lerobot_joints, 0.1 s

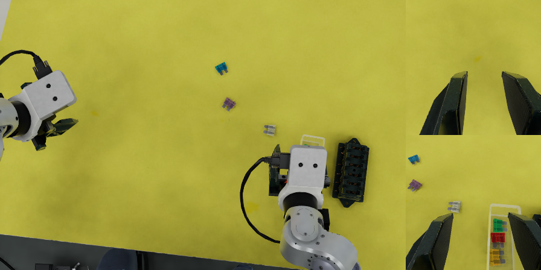R joints -13 -36 0 -43 80 60 -61, 291 -158 66, 83 1 -55, 2 -100 1, 51. L joints -59 79 -42 1 -41 43 -54, 320 199 94, 33 -44 -83, -84 -54 -4, 31. Camera 106 -26 992, 21 2 -98, 8 -100 0
{"right_j1.pos": -12.7, "right_j2.pos": -35.9, "right_j3.pos": 0.2, "right_j4.pos": -42.8, "right_j5.pos": 80.2, "right_j6.pos": 60.0, "right_j7.pos": -60.7, "right_grip.pos": 64, "left_j1.pos": -58.7, "left_j2.pos": 79.3, "left_j3.pos": -41.8, "left_j4.pos": 1.1, "left_j5.pos": -41.2, "left_j6.pos": 42.9, "left_j7.pos": -54.0, "left_grip.pos": 38}

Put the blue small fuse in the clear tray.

{"right_j1.pos": -23.2, "right_j2.pos": -35.4, "right_j3.pos": 6.5, "right_j4.pos": -31.5, "right_j5.pos": 78.7, "right_j6.pos": 62.5, "right_j7.pos": -55.4, "right_grip.pos": 66, "left_j1.pos": -58.7, "left_j2.pos": 79.3, "left_j3.pos": -41.8, "left_j4.pos": 1.1, "left_j5.pos": -41.2, "left_j6.pos": 42.9, "left_j7.pos": -54.0, "left_grip.pos": 39}
